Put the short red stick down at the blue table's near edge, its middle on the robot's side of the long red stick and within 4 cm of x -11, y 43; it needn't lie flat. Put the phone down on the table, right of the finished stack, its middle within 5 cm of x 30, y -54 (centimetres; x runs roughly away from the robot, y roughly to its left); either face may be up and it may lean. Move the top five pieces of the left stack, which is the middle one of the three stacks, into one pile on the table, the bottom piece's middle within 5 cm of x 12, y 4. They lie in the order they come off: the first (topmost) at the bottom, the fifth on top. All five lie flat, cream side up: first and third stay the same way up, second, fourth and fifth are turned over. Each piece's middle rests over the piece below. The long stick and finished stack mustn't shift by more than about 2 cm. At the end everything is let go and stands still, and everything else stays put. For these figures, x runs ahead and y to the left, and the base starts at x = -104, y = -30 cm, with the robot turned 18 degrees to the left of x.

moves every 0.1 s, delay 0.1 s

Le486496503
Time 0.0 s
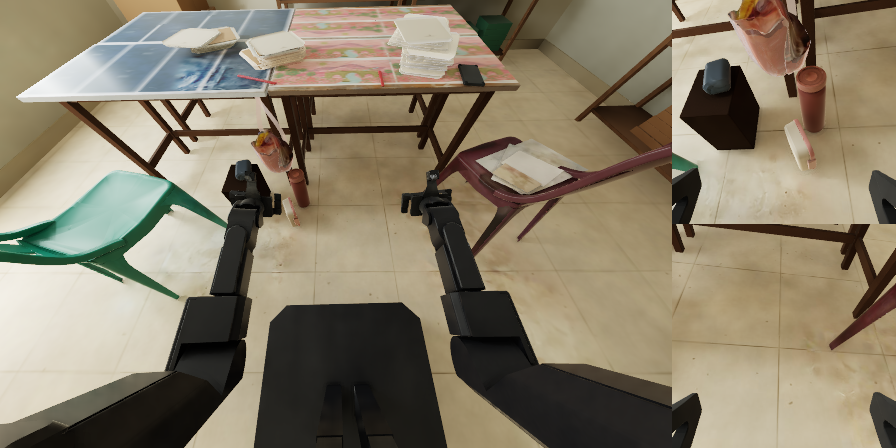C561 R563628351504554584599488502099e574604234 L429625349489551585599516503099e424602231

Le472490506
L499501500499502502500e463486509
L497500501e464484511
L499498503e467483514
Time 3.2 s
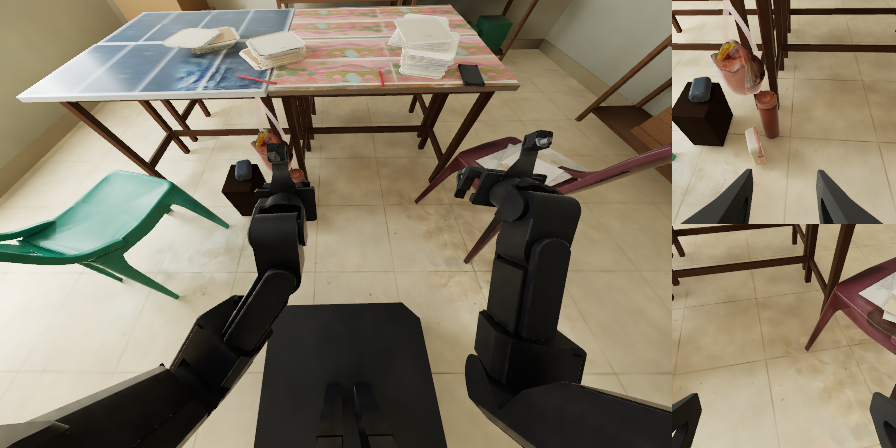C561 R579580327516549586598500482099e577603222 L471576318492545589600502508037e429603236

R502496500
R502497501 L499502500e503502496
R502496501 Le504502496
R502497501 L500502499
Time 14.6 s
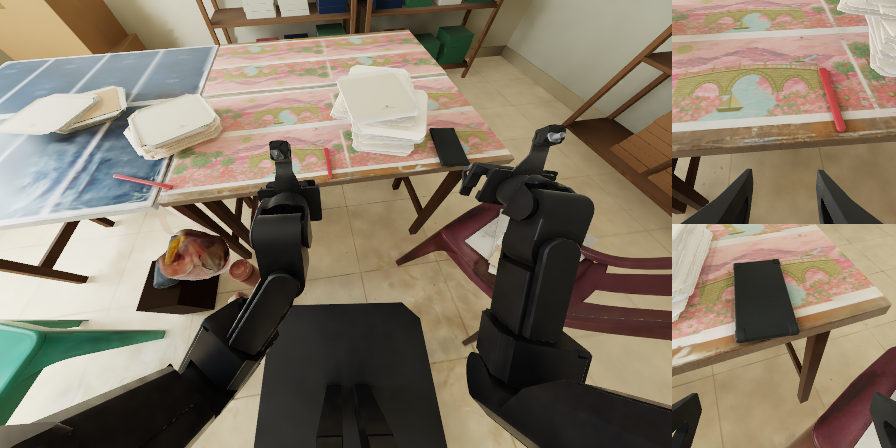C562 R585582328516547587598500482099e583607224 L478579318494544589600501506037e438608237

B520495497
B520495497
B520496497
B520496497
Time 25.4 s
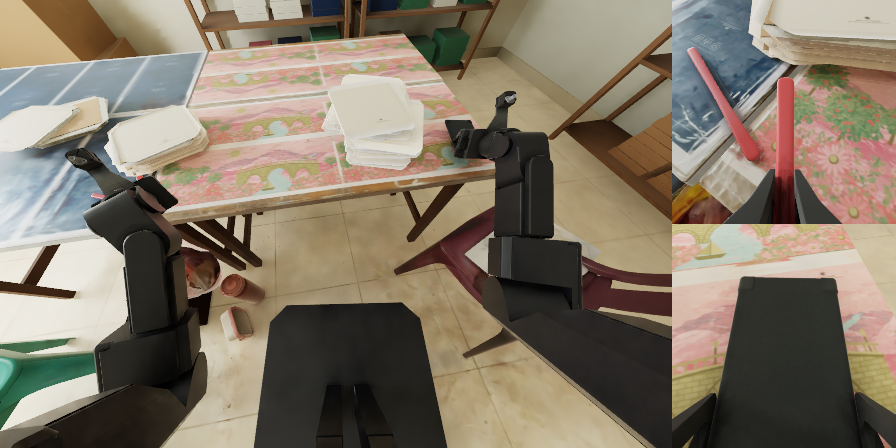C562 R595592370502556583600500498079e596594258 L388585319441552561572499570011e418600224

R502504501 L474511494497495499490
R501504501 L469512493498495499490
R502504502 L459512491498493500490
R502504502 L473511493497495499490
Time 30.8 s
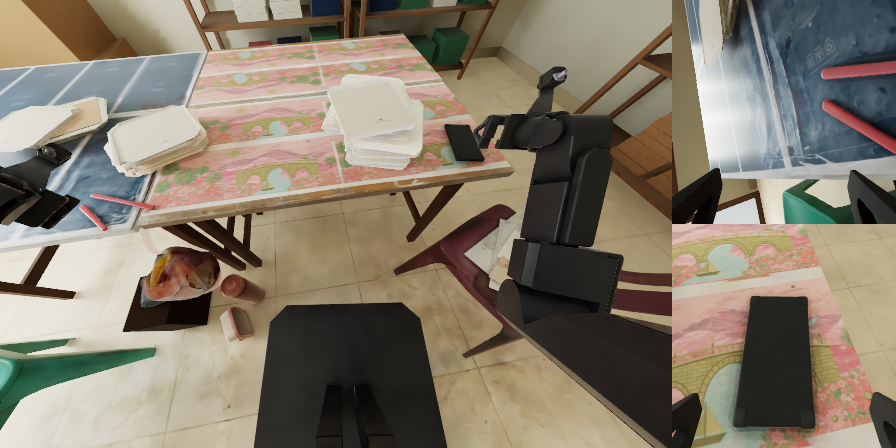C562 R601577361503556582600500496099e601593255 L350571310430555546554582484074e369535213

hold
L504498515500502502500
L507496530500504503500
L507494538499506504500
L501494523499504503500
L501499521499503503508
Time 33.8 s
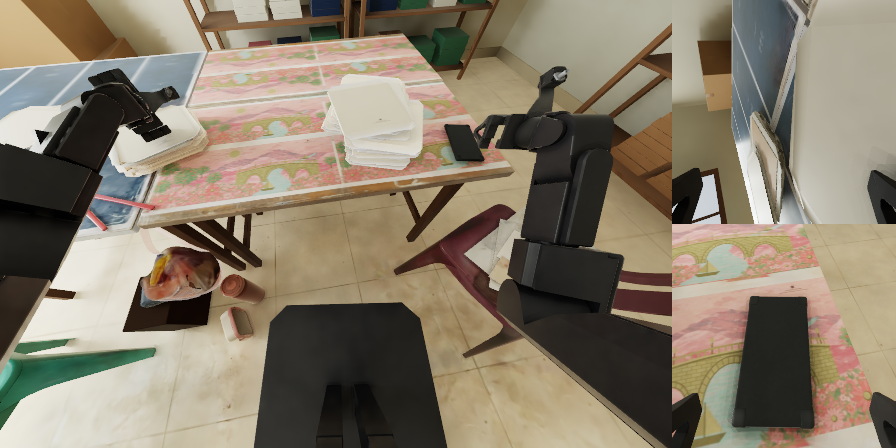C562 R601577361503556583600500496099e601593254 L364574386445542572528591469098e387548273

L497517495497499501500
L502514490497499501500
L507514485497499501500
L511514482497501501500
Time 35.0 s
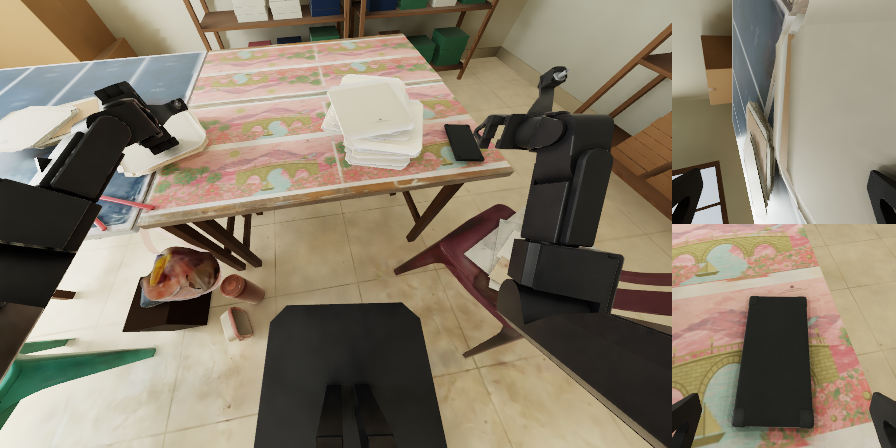C562 R601577361503556583600500496099e601593254 L373575374443540571528591470097e383553264

L506514492497502501500e497499495
L502494494497501501500e494491497
L502475494496501501500
L511475486502501503500
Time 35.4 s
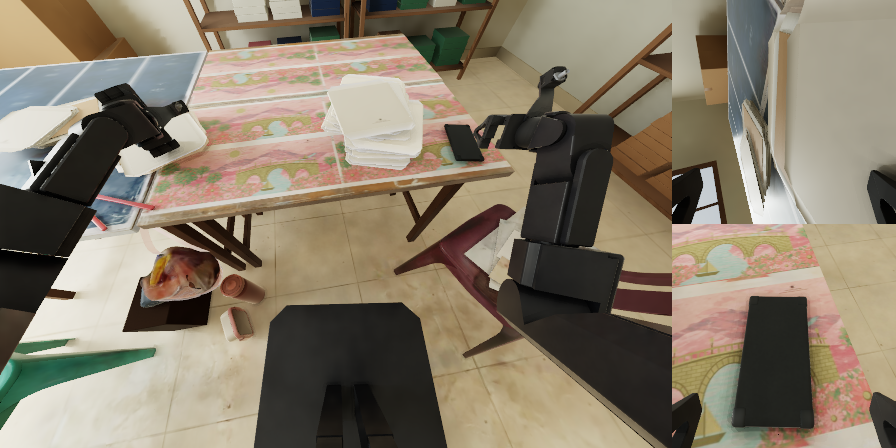C562 R601577361503556583600500496099e601593254 L374574371444545569529589465098e381553261

L518479478508501506500
L526499470505503506500
L527506467503503506500
L527499468505502506500
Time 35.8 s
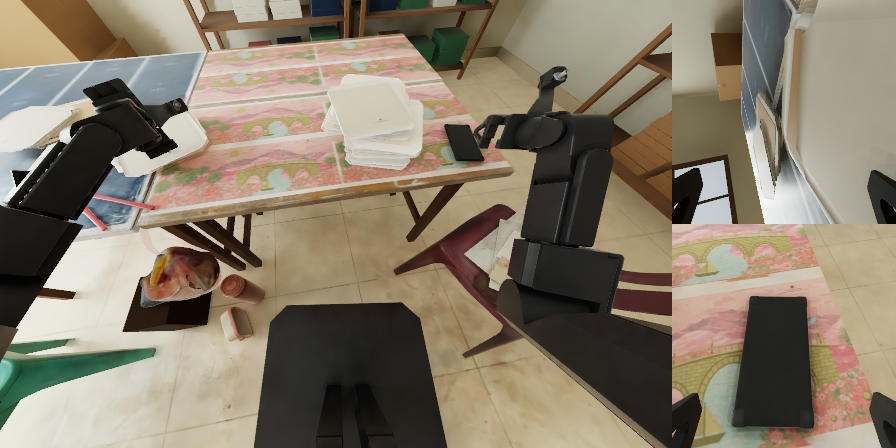C562 R601577361503556583600500496099e601593254 L381570362441535572523594473098e379553255

L525496471505502505500
L518498481503503503500
L513498484503502503500
L510497483503500504500
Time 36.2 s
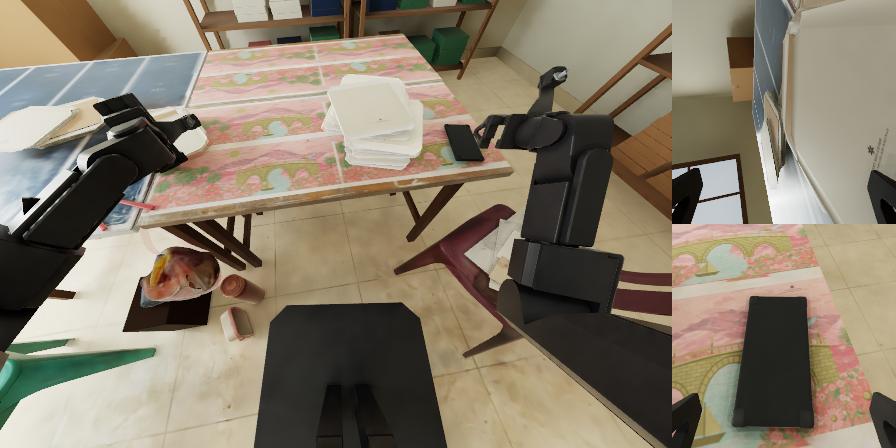C562 R601577361503556583600500496099e601593254 L388568355440528575519596479098e378555250

L512501483502501503500
L511501486502502503500
L508500488501502503500
L506501489
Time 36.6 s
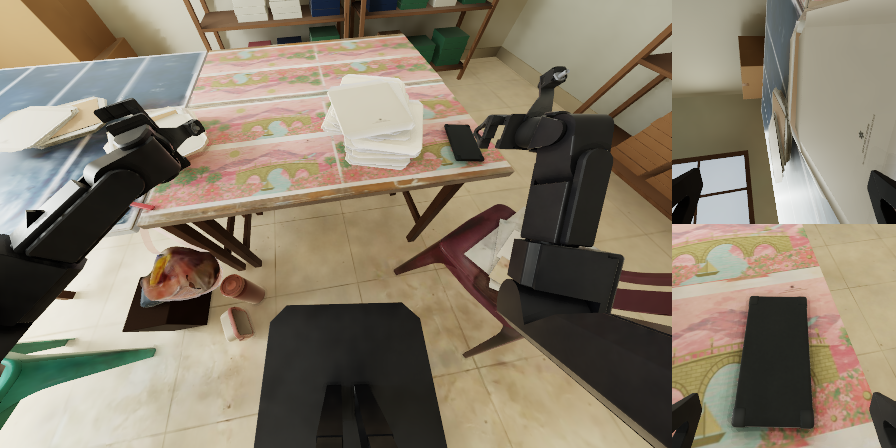C562 R601577361503556583600500496099e601593254 L392568351440525576516597481098e378556248

L506500490501501502500
L506500490
L506502490501500502500
L506501491
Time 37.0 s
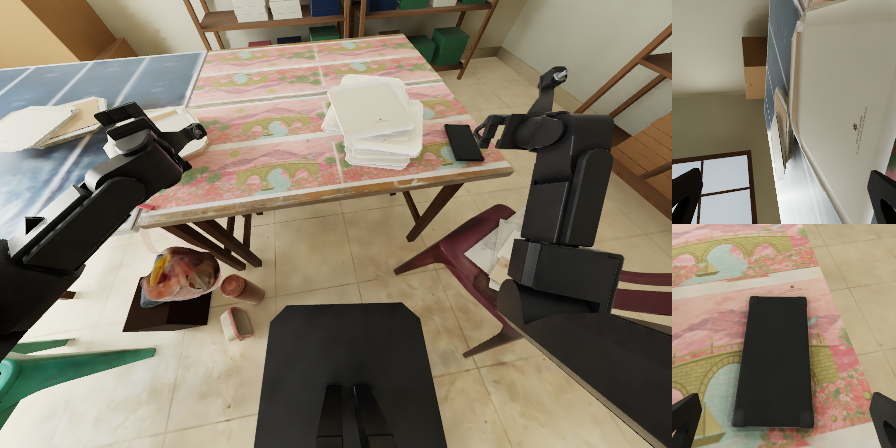C562 R601577361503556583600500496099e601593254 L393567348439522576515598484098e377556246

L505503494
L504502496
L502502496
L502502497
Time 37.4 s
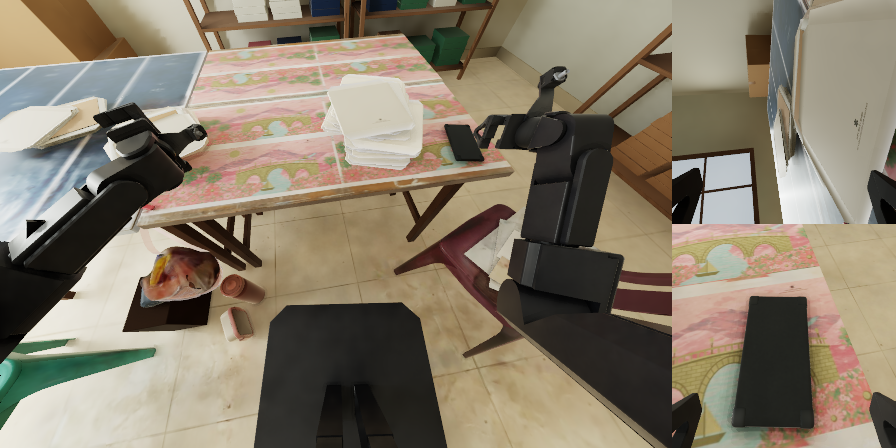C562 R601577361503556583600500496099e601593254 L394567347439522576514598484098e377556246

L502502497
L502502496
L502502497
hold
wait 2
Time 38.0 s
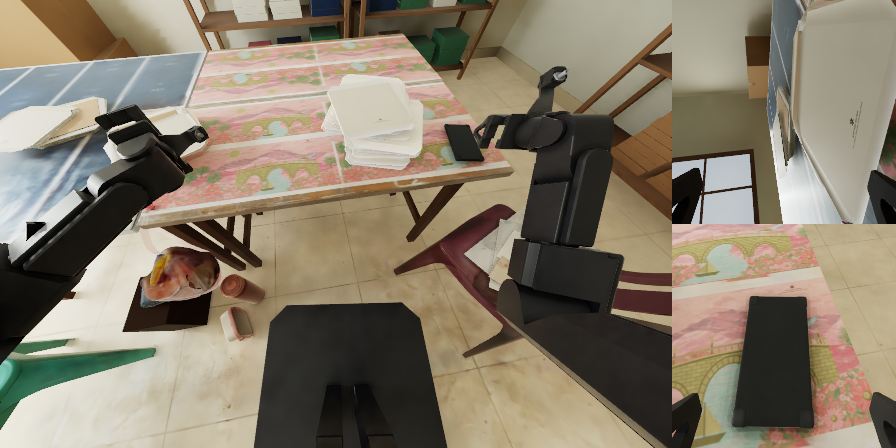C562 R601577361503556583600500496099e601593254 L394567346439521576514598484098e378557245

L500512499502500502500
L501525499504500504500
L503542498501500503500
L503547499500499502500
L492531511
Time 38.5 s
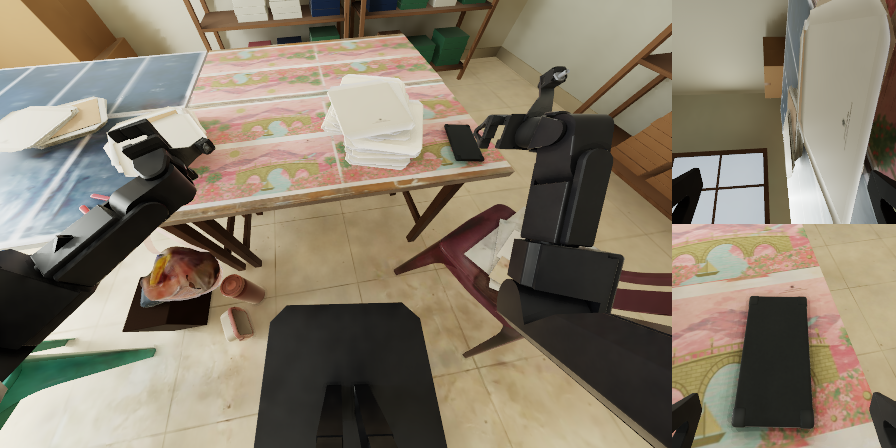C562 R601577361503556583600500496099e601593254 L395575345438510578507599492098e379560244

L482518522
L474505529
L476501530
L484503519
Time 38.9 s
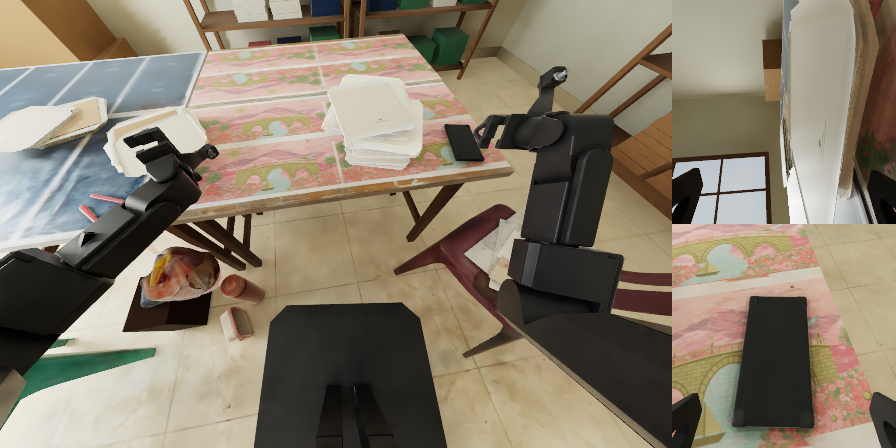C562 R601577361503556583600500496099e601593254 L390579353439511579506599491098e381562246

L492505508499498498460
L499504504500499498460
L500503503500500499460
L500503503500500499460
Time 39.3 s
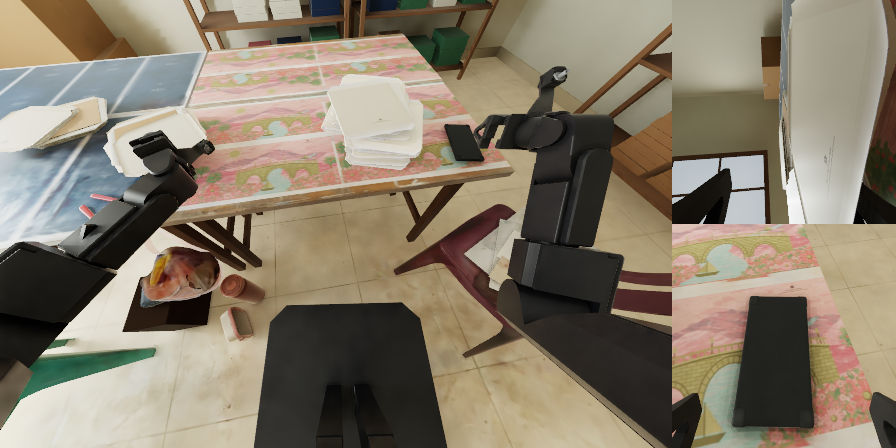C562 R601577361503556583600500496099e601593254 L387580355438512578506599490047e381562248

L500502503500499499460
L499502503500499499469
L500501503500500499490
L500499502
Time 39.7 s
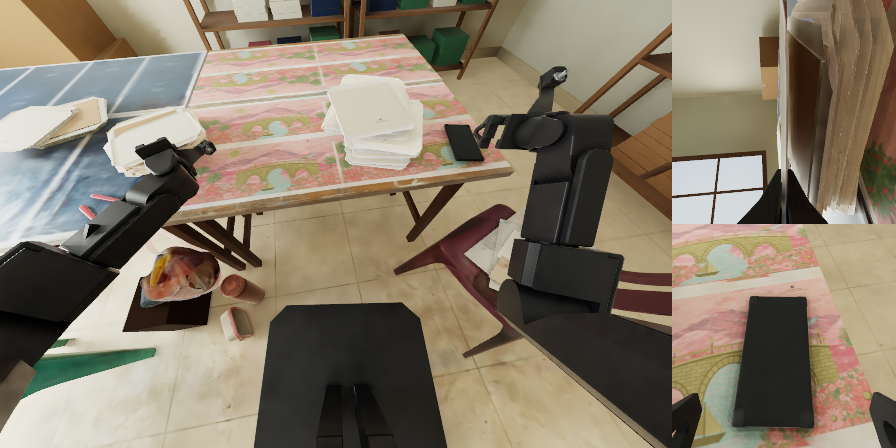C562 R601577361503556583600500496099e601593254 L387581356438513578507599489002e382562249

L500498501
hold
L500488501
L500477500
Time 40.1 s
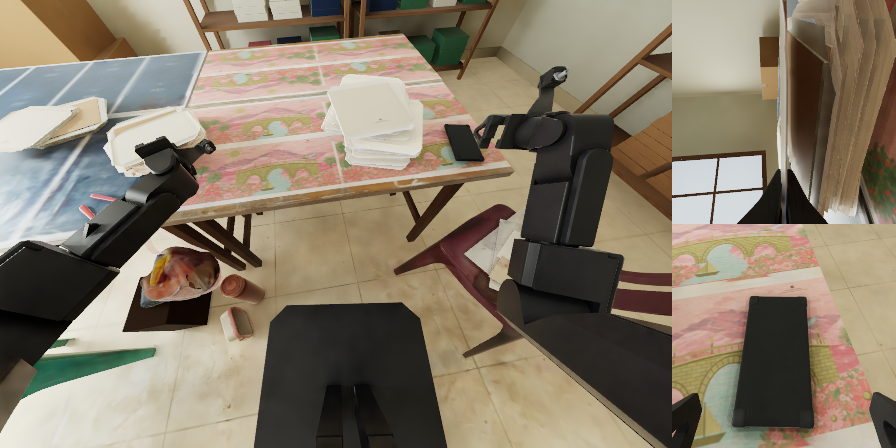C562 R601577361503556583600500496099e601593254 L386581356438514577508599488002e381562249

L501466501
L501462500503501501498
L501475499
L502489499
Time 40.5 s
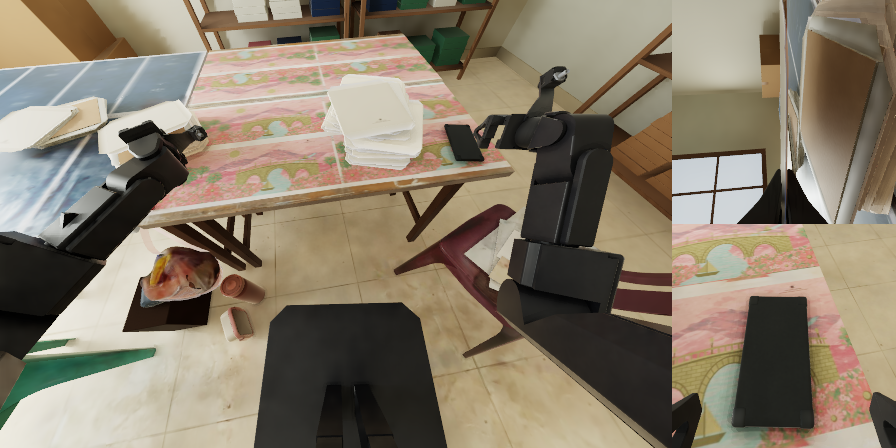C562 R601577361503556583600500496099e601593254 L386570357438513577508599491002e380559250

L502498498
L501499498
L501499498
L501499498
L501499498
hold
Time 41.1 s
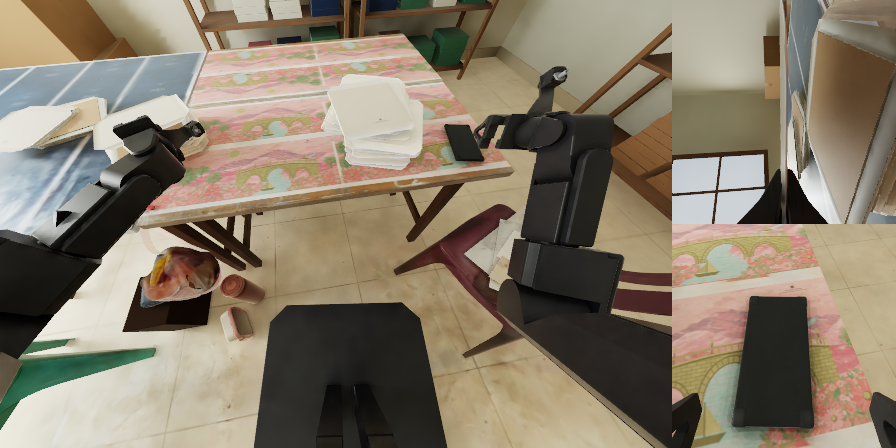C562 R601577361503556583600500496099e601593254 L386569357438512578508599491002e379558250

L501502499
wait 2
L515502496499505500498
L529504492498510499498
L539505490498514499498
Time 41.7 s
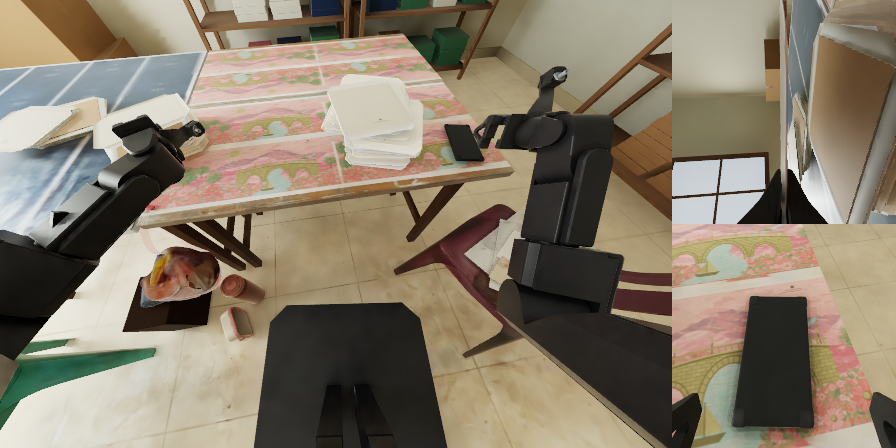C562 R601577361503556583600500496099e601593254 L391568355442513581508599490002e379558249

L540506490498514499498
L539505489498513499498
L539505489498513499498
L540506489498514499498
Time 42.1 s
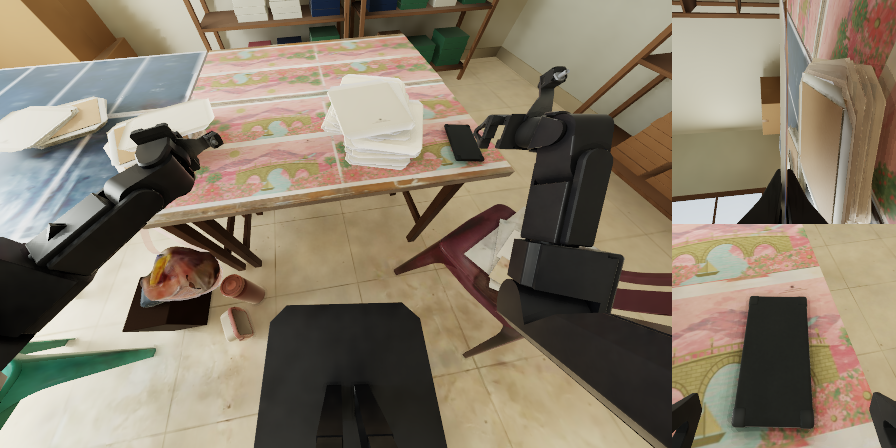C562 R601577361503556583600500496099e601593254 L406570352458515590507599486002e378557247

L539506489498514499498
L538506489498513499498
L538505489498513499498
L539506489498514500498
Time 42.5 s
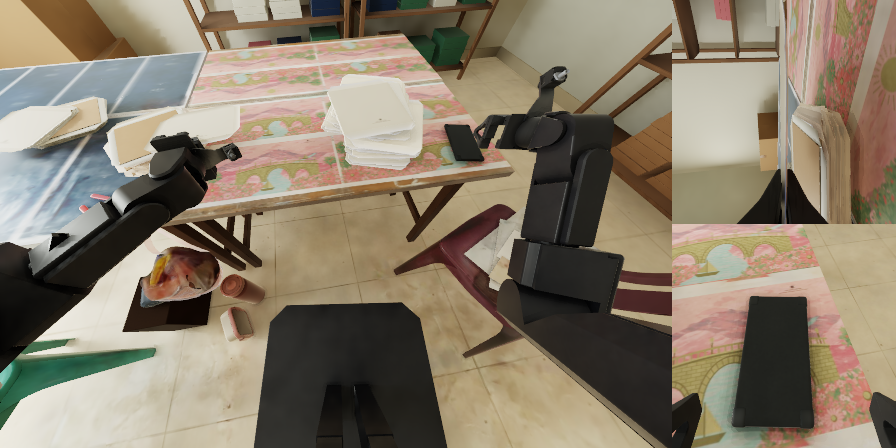C562 R601577361503556583600500496099e601593254 L419571349473518595505598483002e378557246

L539506489498514500498
L539506488497513499498
L539505489498513499498
L541503490499513499498
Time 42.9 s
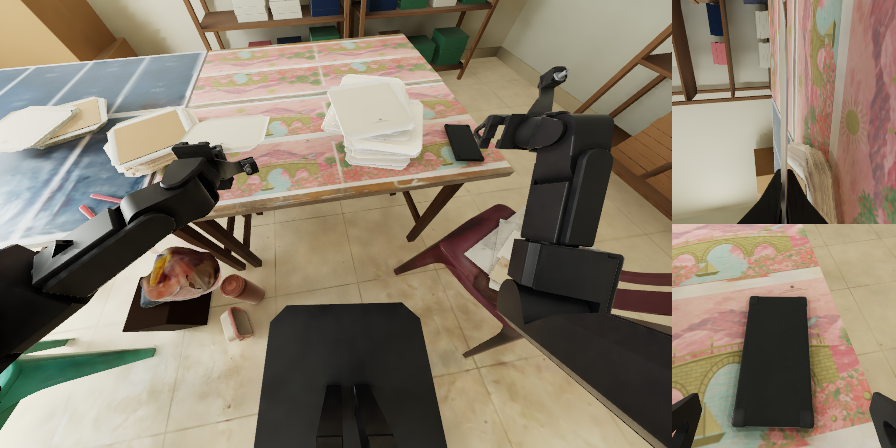C562 R601577361503556583600500496099e601593254 L433573345491522597502598478002e378558247

L540510491497512499498
L539514492496513499498
L526510496497508499498
L512516499496503500498
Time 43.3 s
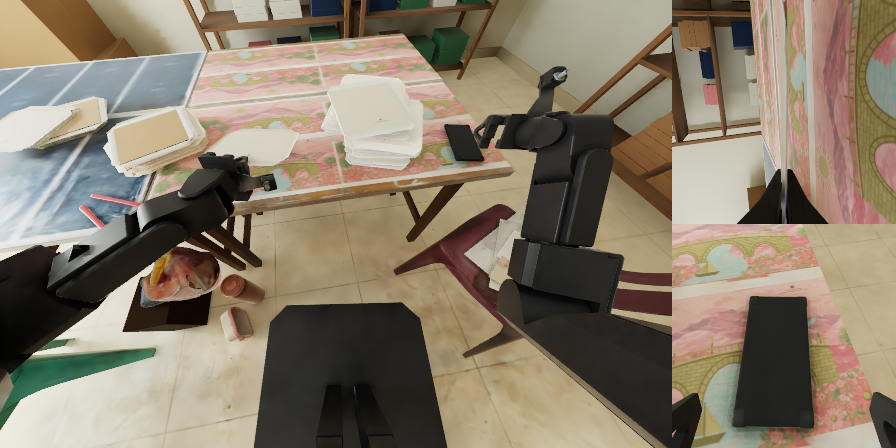C562 R601577361503556583600500496099e601593254 L447580341508529595497596471002e380560249

L507523502495501499498
L503519503495500500518
L500513503494499501518
L501505503495500500534
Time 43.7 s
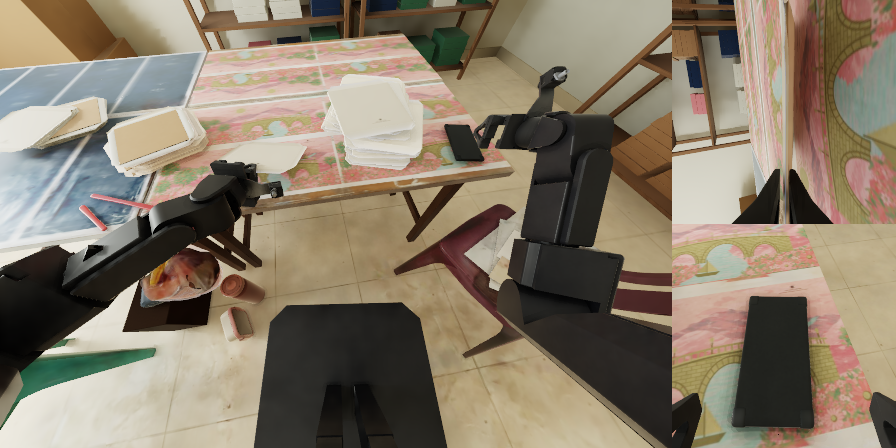C562 R601577361503556583600500496099e601593254 L449585340509536593496593465018e381561250

L501499505497500500522
L500499505497499500532
L500500505497499500521
L501500505496500500531
